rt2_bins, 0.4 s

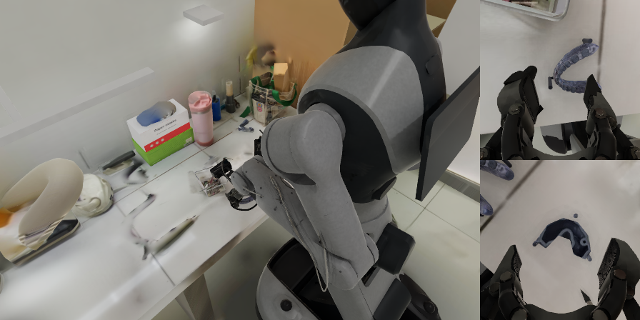R 251 19 37, 39 39 -84, 70 -72 -1, 98. L 234 181 41, 37 -15 -92, -6 -99 14, 51. Camera -205 595 893, 49 -46 -74, -69 -72 0

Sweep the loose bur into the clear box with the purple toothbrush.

0 128 129 119 128 128 128 48 129 127 118 128 128 128 149
